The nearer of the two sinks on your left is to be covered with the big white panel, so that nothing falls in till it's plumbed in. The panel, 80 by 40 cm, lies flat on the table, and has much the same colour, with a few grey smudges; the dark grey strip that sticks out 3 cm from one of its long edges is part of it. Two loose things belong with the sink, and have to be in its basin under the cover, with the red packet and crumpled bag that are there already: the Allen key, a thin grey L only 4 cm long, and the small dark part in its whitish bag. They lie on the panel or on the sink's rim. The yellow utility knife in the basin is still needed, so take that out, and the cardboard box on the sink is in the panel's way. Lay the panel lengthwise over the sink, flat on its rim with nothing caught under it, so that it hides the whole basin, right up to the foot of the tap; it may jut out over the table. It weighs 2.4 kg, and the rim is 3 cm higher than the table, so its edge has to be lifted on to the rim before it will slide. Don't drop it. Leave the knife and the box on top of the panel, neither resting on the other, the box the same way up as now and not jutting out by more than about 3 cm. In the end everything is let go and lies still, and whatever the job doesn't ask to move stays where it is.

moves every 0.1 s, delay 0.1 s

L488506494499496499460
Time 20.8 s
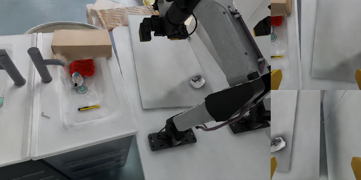C554 R647590399489589544597501523094 L530589372488588546597501522094

L475513488498493498460
L472515486498492498460
L472514487499493498474
L471514487500494498486
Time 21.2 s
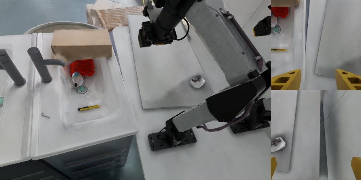C554 R647590399489589544597501523094 L522593368485590541595501532037

L468516486500493497500
L479511492501497497500
L480512492500497497500
L476513491501496497500
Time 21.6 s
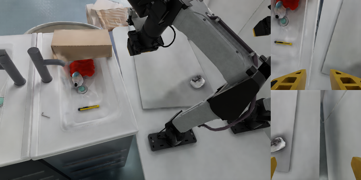C554 R647590399489589544597501523094 L512598363483591537591500542029

L468517487500493497500
L478513492500496497500
L479513492500497497500
L475514490501495497500
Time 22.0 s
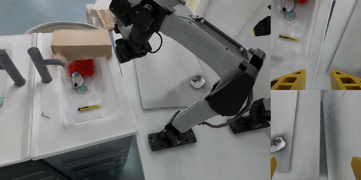C554 R647590399489589544597501523094 L503603358482592533587499550029

L467518487500493497500
L478514492500496497500
L478513492500496497500
L474513489501494498500
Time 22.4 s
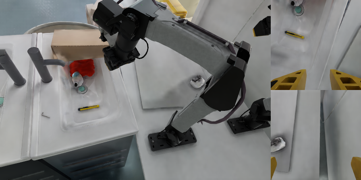C554 R647590399489589544597501523094 L494608354481594530582498557029

L466516486500492498500
L476512491500495498500
L476512491500495498500
L470511489500493499500
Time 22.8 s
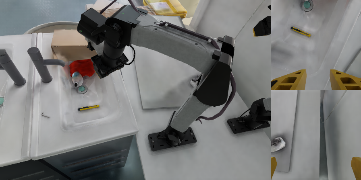C554 R647590399489589544597501523094 L486614350482595526576497564029

L463513485500491499500
L471506490500494501500
L469502490500493502500
L464501488500492503500
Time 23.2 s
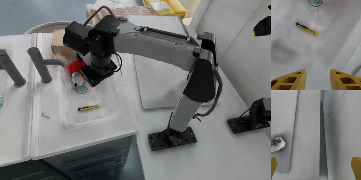C554 R647590399489589544597501523094 L478621345485596522571495571029

L456507484499489502500
L467505487499492502500
L467505487499491502500
L464503486500490502500
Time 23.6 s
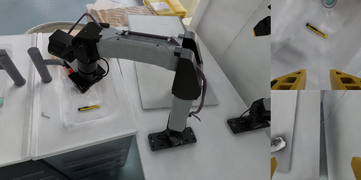C554 R647590399489589544597501523094 L469626341485597519565495576029

L456507483499488502500
L467506487499491502500
L467506487499491502500
L463505485499490502500
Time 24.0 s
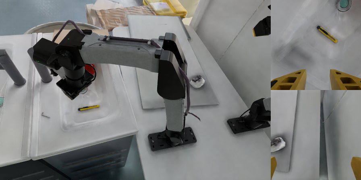C554 R647590399489589544597501523094 L459631337485598515557496582029

L456508481498487502500
L469507485499490501500
L470507485498490500500
L467506485498490501500
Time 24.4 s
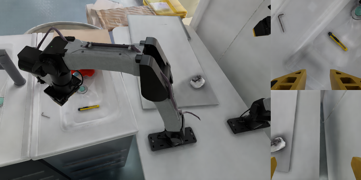C554 R647590399489589544597501523094 L449635332485598512549497587029

L462508483498489501500
L470509483498490500500
L474506485499491500500
L477502488499492501500
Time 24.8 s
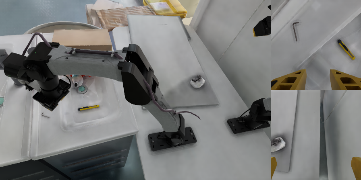C554 R647590399489589544597501523094 L440640329486599509542498591029

L479501489499493502500
L482502490499494502500
L485501491499495501500
L486501491499495501500
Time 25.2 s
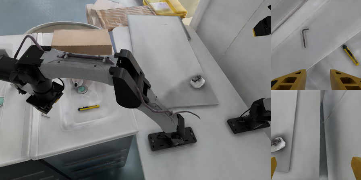C554 R647590399489589544597501523094 L435641327486599507537499593029

L486501492500495502500
L487500491500495502500
L487500491500495501500
L489499493500496501500
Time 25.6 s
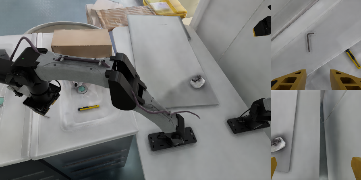C554 R647590399489589544597501523094 L433643325486599506534499594029

L491499494500497502500
L494498495
L494497495
L494497495
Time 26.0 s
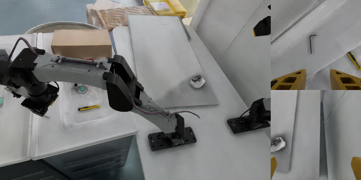C554 R647590399489589544597501523094 L432643325487599506533499594029

L494497495
L494497495
L494497495
L494497495
L494497495
L494497495
L494497496
L495497498
L495497498
L495497498
L495497498
L495497498
L495497498
L495497498
L495497498
L495498498
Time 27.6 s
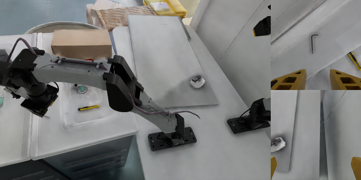C554 R647590399489589544597501523094 L432643324486599505532499595029

L496499498
L498500499
hold
hold
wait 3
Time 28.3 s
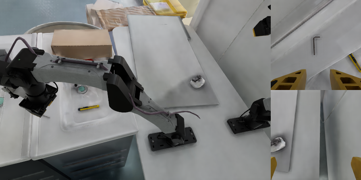C554 R647590399489589544597501523094 L431642324485599505531500595029

hold
hold
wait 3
L498512498
L496525496500499499500
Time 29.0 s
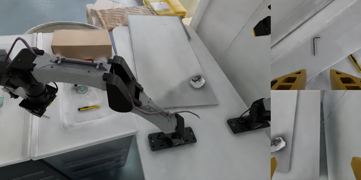C554 R647590399489589544597501523094 L430642324484599505531500595029

L499536495499498497500
L504543496499498494500
L506540498499499494500
L507534499500500495500
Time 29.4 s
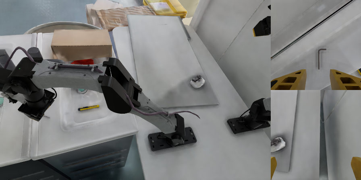C554 R647590399489589544597501523094 L426650323481598505530501595029

L507529499500500496500
L507528500500500496500
L509523500500500496500
L510517500500500495500
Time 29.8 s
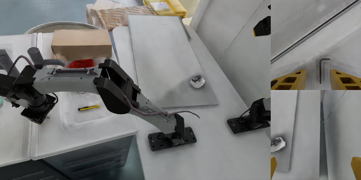C554 R647590399489589544597501523094 L425656323481598505530501596029

L510512500500500496471
L509510500500500496471
L509511500500500496492
L510511500500500496494
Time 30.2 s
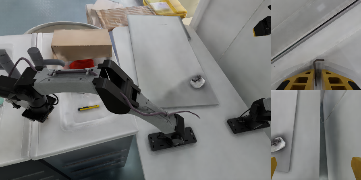C554 R647590399489589544597501523094 L425658323481598505530501596007

L510511500500500496494
L510511500500500496494
L510500500499500495494
L510489500499500495494
L507472500500500497494
L500460501
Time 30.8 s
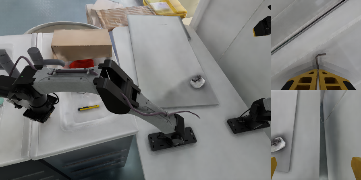C554 R647590399489589544597501523094 L428656322486599504529500596000

L495456501
L494461501500501503500
L500500500500500500500
L500500500
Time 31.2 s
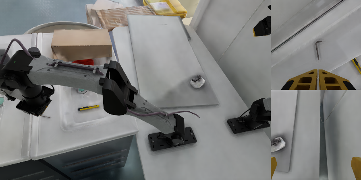C554 R647590399489589544597501523094 L428643323485599505529500596000

L507501499500500497500
L502488500
L498489500
L498490500
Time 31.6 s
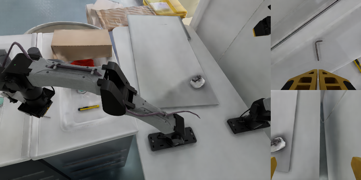C554 R647590399489589544597501523094 L429646322489599504529499596000

L497497500500496503528
L496504500500492503528
L500511500499490501517
L502510500499490500500
L502506501499493501500
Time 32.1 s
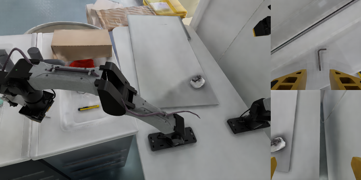C554 R647590399489589544597501523094 L427652322487599503522500597028

L501504502500495502500
L503504503
L502501503
L502498503
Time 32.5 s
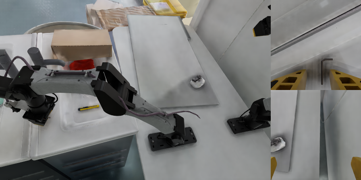C554 R647590399489589544597501523094 L427658321487599502517500599028

L503503503
L504503504
L506503504
L506503503499501498472
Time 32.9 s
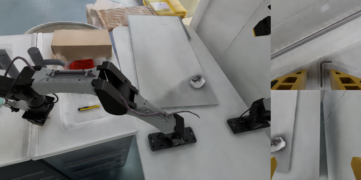C554 R647590399489589544597501523094 L425658321484599502516500599028

L506503503499501498472
L507503503500501498492
L507505504500501497500
L507505504500501497500
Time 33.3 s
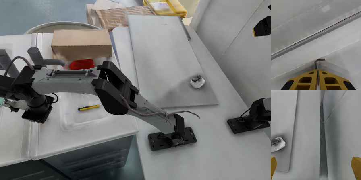C554 R647590399489589544597501523094 L425657321483599501516501599000

L506504504
L506492504
L506480505
L502466505
L496456505501501503500
L495456505501501503500
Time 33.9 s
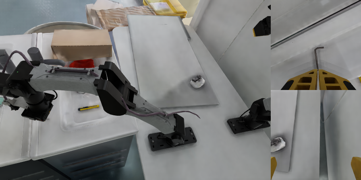C554 R647590399489589544597501523094 L428651321488599501516501599000

L495461505501501503500
L495480506501501503500
L497492505
L499497505
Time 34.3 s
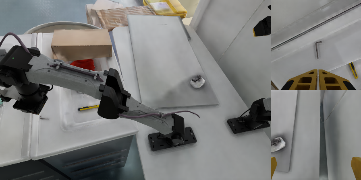C554 R647590399489589544597501523094 L427640321484599501516501599000

L500498505
L501498505
L500497505
L500497504
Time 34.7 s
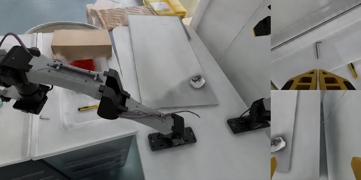C554 R647590399489589544597501523094 L427640321484599501516501599000

L500498503
L500499502
L499499502
L499500502
L499500502
L499500502
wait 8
L500509499500497499524
L500519499500495498524
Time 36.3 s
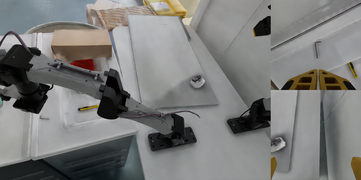C554 R647590399489589544597501523094 L427639321484599501516501599005

L500527498500492498515
L503532497499491497500
L510512496499493497500
L504491497500495502500
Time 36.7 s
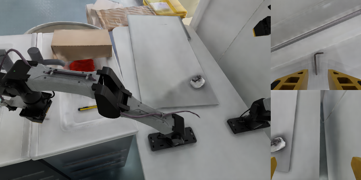C554 R647590399489589544597501523094 L427655321491600501510500600024

L498485498500496506500
L499487498500497505500
L502491497499497503500
L501490497499498503500
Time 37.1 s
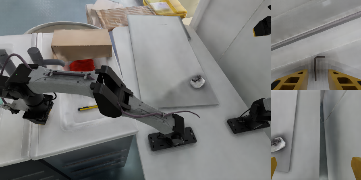C554 R647590399489589544597501523094 L427657321491600501506500600024

L500490498499499504500
L500492498499499503500
L501495497
L501498497
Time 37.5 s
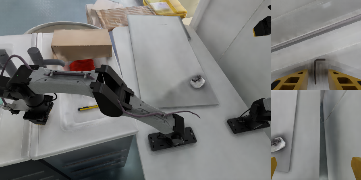C554 R647590399489589544597501523094 L426658321489599501505500600024

L502499497
L503499497
L504499497
L504499497
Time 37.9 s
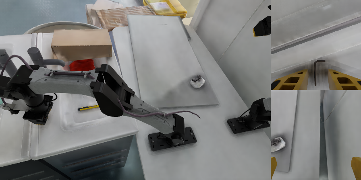C554 R647590399489589544597501523094 L426658322488599501505500600024

L504499497
L504499497
L504499497
L503499497
L503499497
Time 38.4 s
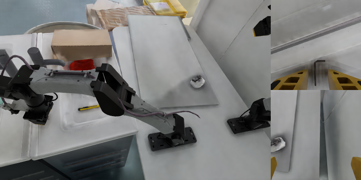C554 R647590399489589544597501523094 L426658321487599501505500600024

L503499498
L503499498
L503499498
L502499498
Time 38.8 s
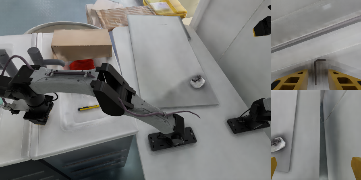C554 R647590399489589544597501523094 L426658321488599500505500600024

L502499498
L502499498
L502499498
L502499498
L502499498
L501499498
L501499498
L501499499
L501499499
L501500498
L501502498
L501503497
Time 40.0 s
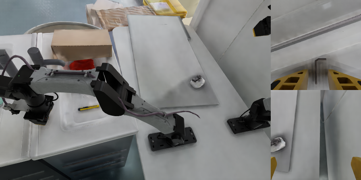C554 R647590399489589544597501523094 L427658321488599500505501600024

L501505497
L501505497
L501504497
L501504497500500499476
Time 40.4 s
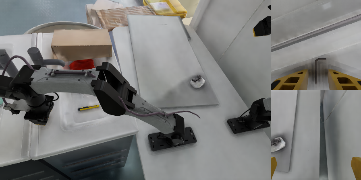C554 R647590399489589544597501523094 L427658321487599500505501600024

L501504497500500499476
L500505497500500499494
L500504497500500499494
L500504497500500499494
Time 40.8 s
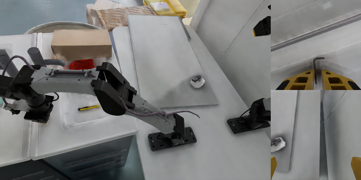C554 R647590399489589544597501523094 L427658321487599500505501600007

L500504497
L500504497
L500504497
L500504497
L500504497
L500504498
L500504499
L500504499
L500504499
L500504499
L500504499
L500504499
L500504499
L500504499
L500504499
L500504499
L500498499
L501492499
L499480499
L495469499
L490459500501500505494
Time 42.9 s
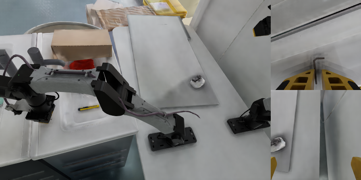C554 R647590399489589544597501523094 L430656321493600499505501600007

L488454500501500507494
L489468500501500507494
L490483499501500506494
L493493499500500503494
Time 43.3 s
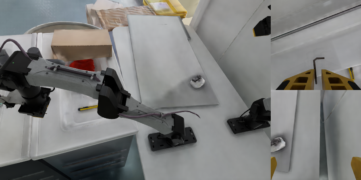C554 R647590399489589544597501523094 L429646321490600500505501600007

L495494499
L495493499500500503494
L494491499500500504494
L494491499500500504494
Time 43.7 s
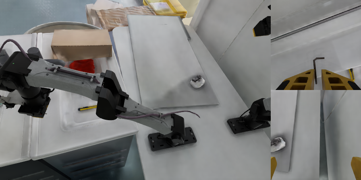C554 R647590399489589544597501523094 L428646321491600500505501600007

L495491499500500503494
L495492498500500503494
L495492499500500503494
L495492499500500503494
L495492498500500503494
L495492498500500503494
L504491509500498502494
L505492509500498504494
L514491517500497505494
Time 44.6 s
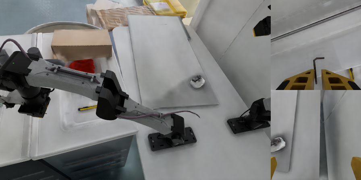C554 R647590399489589544597501523094 L428647321491600500504501600007

L520481519500497505494
L522465529500497508494
L519463533501495511494
L525468535501494509494
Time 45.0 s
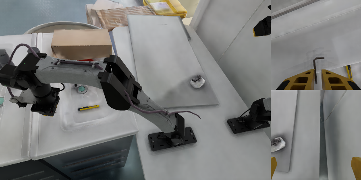C554 R647590399489589544597501523094 L435651327492600498502502600007

L517473525501495508494
L517475525501494508494
L519476526500493508494
L526474532500493508494
